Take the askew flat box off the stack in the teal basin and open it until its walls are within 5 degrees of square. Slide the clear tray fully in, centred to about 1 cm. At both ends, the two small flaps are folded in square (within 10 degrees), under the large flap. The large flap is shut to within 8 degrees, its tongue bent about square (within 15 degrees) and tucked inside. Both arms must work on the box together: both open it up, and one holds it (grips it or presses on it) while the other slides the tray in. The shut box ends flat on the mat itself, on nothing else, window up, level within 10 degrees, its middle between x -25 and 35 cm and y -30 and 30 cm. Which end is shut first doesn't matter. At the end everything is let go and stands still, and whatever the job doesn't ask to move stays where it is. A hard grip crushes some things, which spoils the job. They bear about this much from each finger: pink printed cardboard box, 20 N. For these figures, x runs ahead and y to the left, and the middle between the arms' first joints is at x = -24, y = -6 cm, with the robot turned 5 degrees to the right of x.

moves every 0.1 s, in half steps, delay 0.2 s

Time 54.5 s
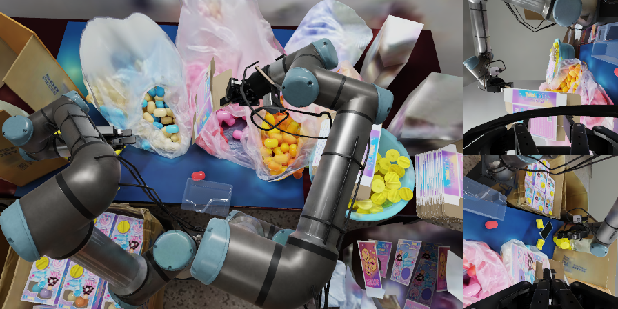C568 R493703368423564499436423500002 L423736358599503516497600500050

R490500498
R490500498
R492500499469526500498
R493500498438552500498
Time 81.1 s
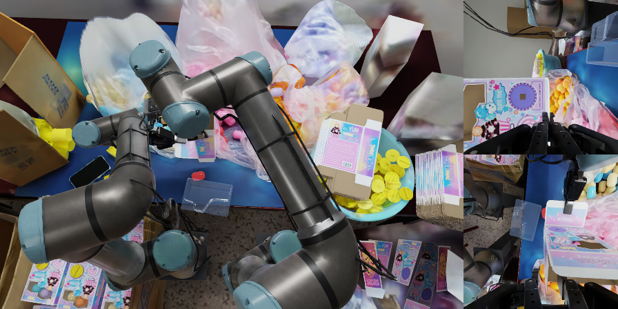C568 R481702345525597501494501600030 L462749360598518499482598500002

R490462500
R490464503503520500500
R488468505506536498500
R486466509507550496500
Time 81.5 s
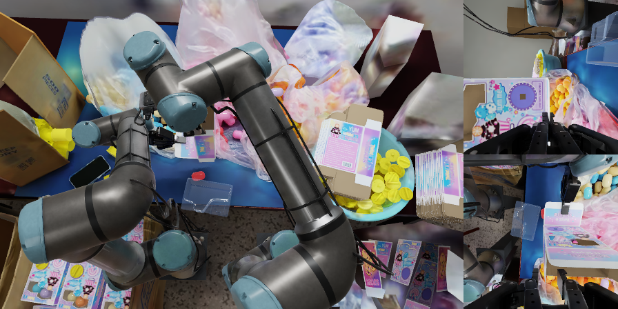C568 R480696345525597501496500600030 L462749360598518499482598500002

R485466510509560498500
R486464511510564497500
R486464511510566497500
R485466513510568497500
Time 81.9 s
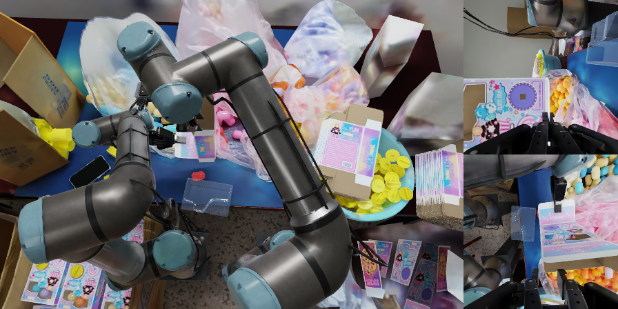C568 R479693346526597498517497598030 L462749360598518499482598500002

R485468513510568497500
R483470514510568497500
R484474516510568497500
R484476518510568497500
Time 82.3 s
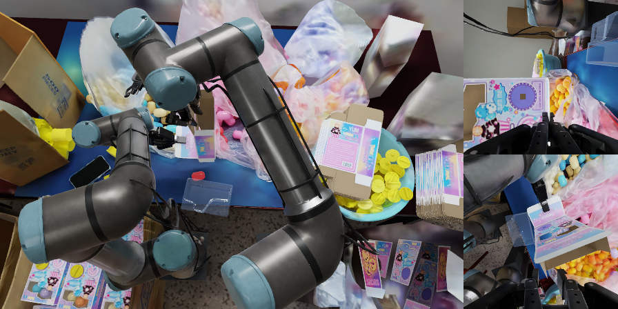C568 R477688348526596495544492590030 L462749360598518499482598500002

R484480521512568498500
R482484522512568498500
R482486525512570498500
R482490525510566497500
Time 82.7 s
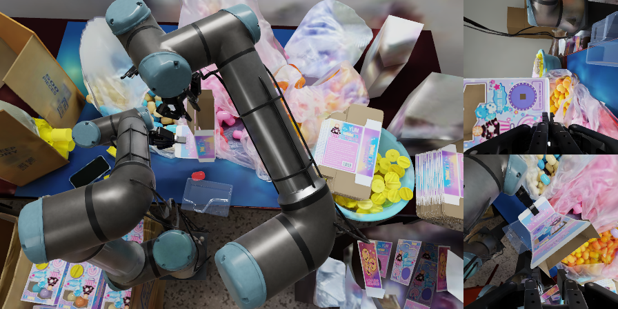C568 R475686350526596492567488574030 L462749360598518499482598500002

R482494525509562498500
R485496523506552498500
R485498520506548498500
R487500519506542498500
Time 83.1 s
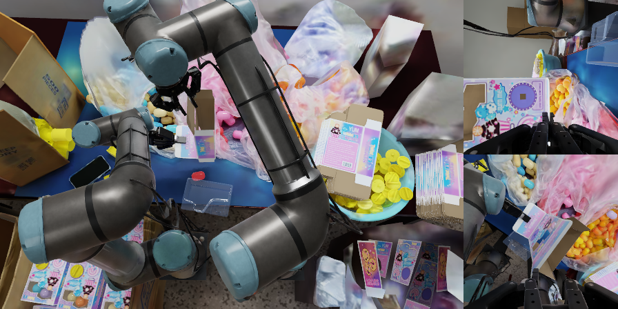C568 R472685353524596490584485553030 L462749360598518499482598500002

R487500519506540498500
R488500517506536498500
R490500516504532499500
R491500515504530499500
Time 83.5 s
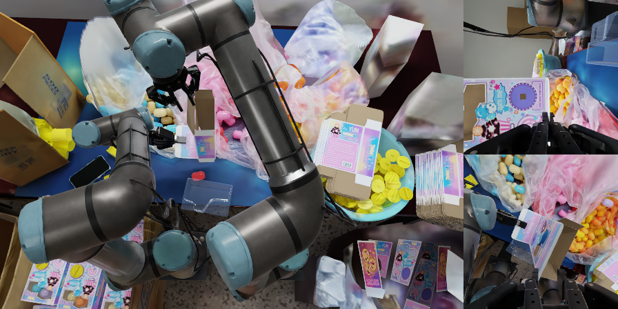C568 R471685355523597488591483537030 L462749360598518499482598500002

R493500514504526499500
R492500512504524499500
R493502511503522500500
R493502511503520500500
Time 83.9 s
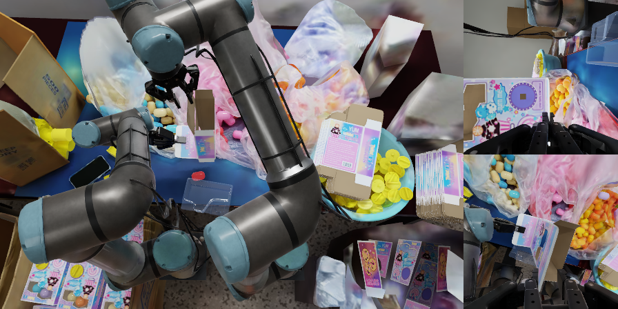C568 R470685357522597487595482526030 L462749360598518499482598500002

R495502509503518500500
R495500509503516500500
R495500509502514499500
R496500508502514499500
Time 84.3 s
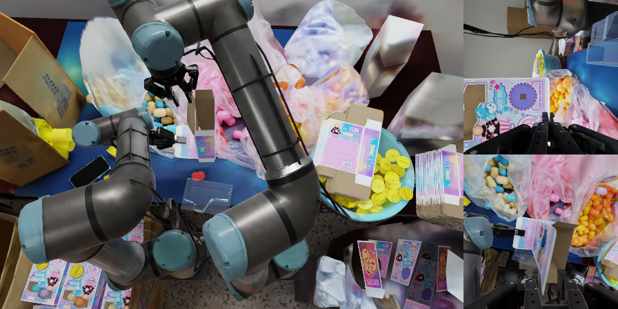C568 R469685358521597486597482518030 L462749360598518499482598500002

R495500507502514499500
R495500507502514499500
R495500507503516500500
R495500507503516500500
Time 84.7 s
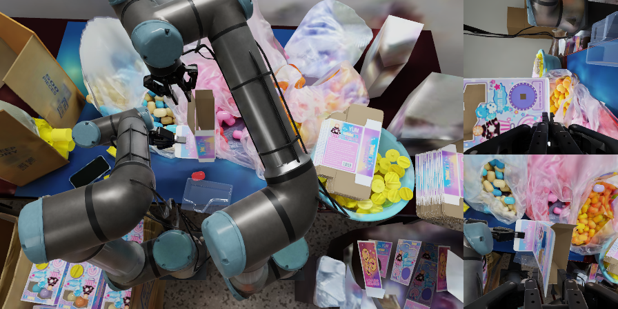C568 R468685359521597486597481512030 L462749360598518499482598500002

R496500508503516500500
R495500509503514500500
R496500508502514499500
R497500505502510499500
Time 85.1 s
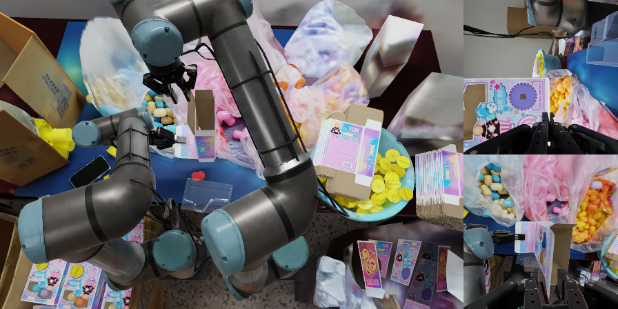C568 R468685359520597486598481506030 L462749360598518499482598500002

R498500504502506499500
hold
hold
hold
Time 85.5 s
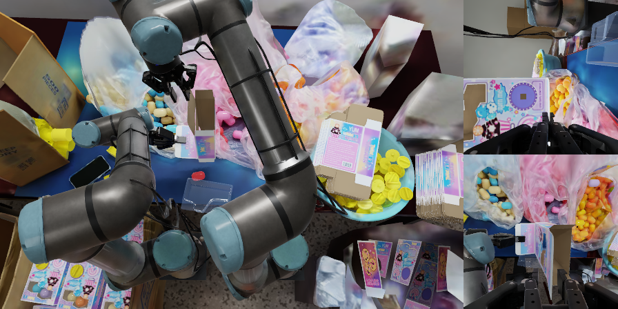C568 R468685360520597486598480502030 L462749360598518499482598500002

hold
R504510499500500503500
R510522497499500506500
R515530496499500508500
R518536493499502511500
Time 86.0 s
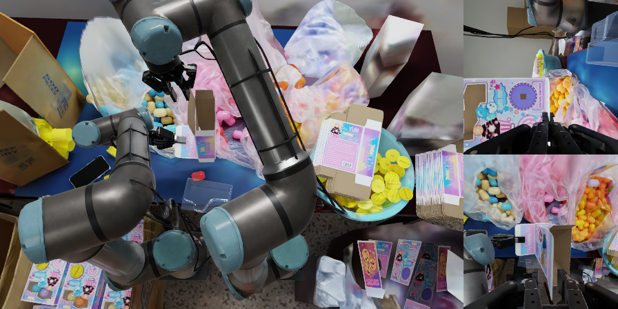C568 R468686360520597486598480502030 L462749360598518499482598500002

R521538493499502511500
R521540493499502511500
R516530494499500508471
R512520495499500506471
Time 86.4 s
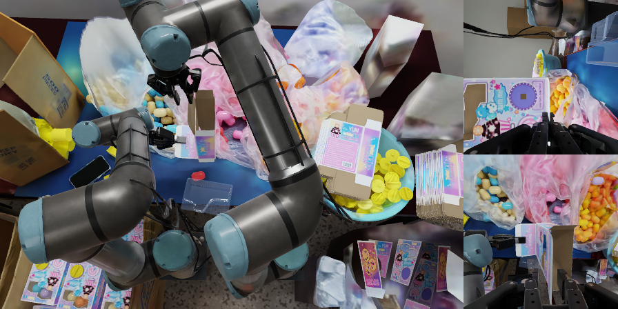C568 R470690360515598485599485501030 L462749360598518499482598500002

R507512496501500504471
R505506496
R503502497501500502482
hold
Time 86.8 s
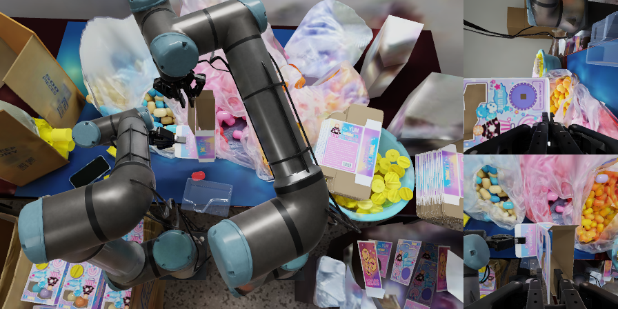C568 R471692360513598485599487501004 L462749360598518499482598500002

hold
hold
hold
hold
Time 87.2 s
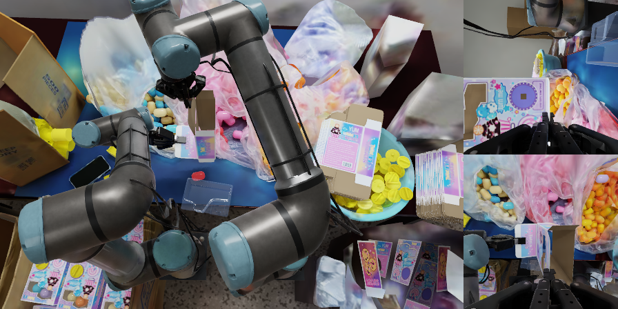C568 R471692359513598486599487501001 L462749360598518499482598500002

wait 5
R501502494499500506499 L487498497501502507499
R501504492500502513499 L476498493502502512498
R503506487501502517499 L465496492502502519498
R504506486501502520499 L461494491502502522498
R504508483502502522499 L458494490503502523498
R504512483503502523499 L456494490503502526499
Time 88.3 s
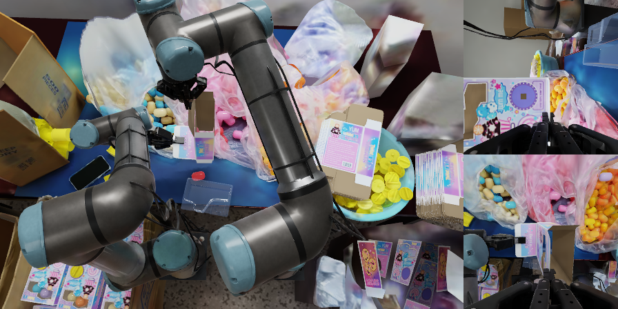C568 R472693358508599486600492500001 L459749359597522499478597500002

R503514482503504523499 L453494490503504526498
R503514482503504523499 L456494490502502524499
R503516482503504523499 L456494490502504524499
R502520480502504524499 L454496488503502526498
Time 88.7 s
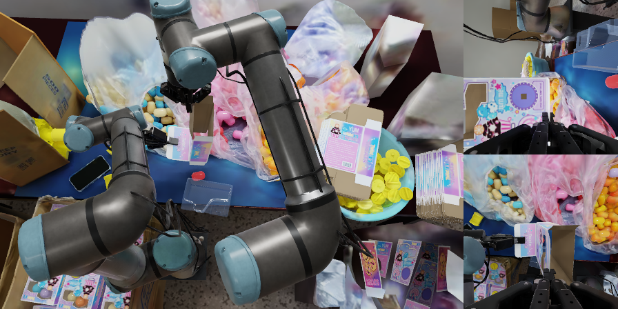C568 R472694356498599487600502499001 L454748358595532498468595502002

R502522480502502524499 L454496488503502526499
R500522482502502522499 L458496490503502523498
R500524482503502523499 L457496489503502526499
R499528480502502524499 L456498487503504526499
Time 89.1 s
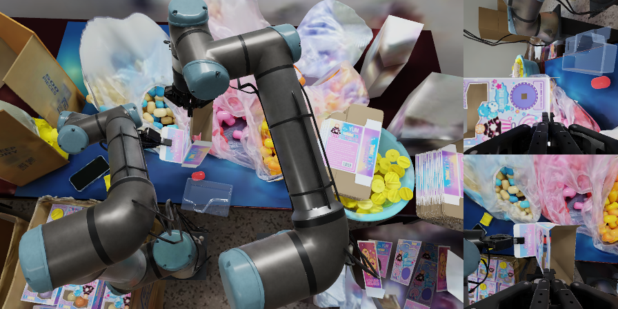C568 R472696354488599488599511498001 L449748356591542497458591503002

R499532480502504524499 L453498487502504527498
R500530482502504522499 L459498487502504524499
R498532481502504522499 L457500489502502524499
R496536480503504523499 L459502487502502524499
